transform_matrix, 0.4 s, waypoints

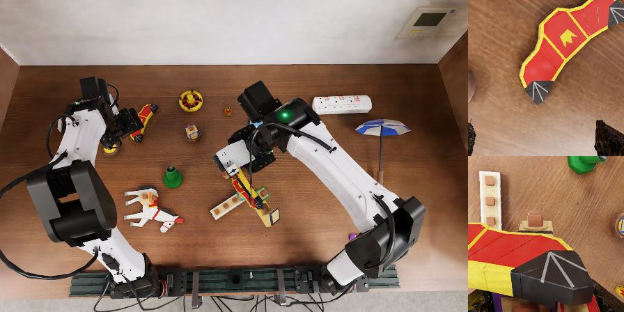R 284 3 204, 3 40 -91, 82 51 25, 47. L 429 339 94, 33 0 -94, 47 -87 16, 81. Camera 14 29 860, 39 -2 -92, -2 -100 1
right matrix: -0.571 0.820 0.028 0.284 0.757 0.513 0.404 0.003 0.317 0.252 -0.914 0.204; gripper: 0.047
left matrix: 0.821 0.467 0.329 0.429 0.495 -0.869 -0.003 0.339 0.285 0.165 -0.944 0.094; gripper: 0.081

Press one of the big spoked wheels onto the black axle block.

right matrix: -0.572 0.820 0.028 0.284 0.756 0.514 0.404 0.003 0.317 0.253 -0.914 0.204; gripper: 0.001
left matrix: 0.833 0.409 0.372 0.449 0.430 -0.902 0.028 0.335 0.347 0.137 -0.928 0.102; gripper: 0.082
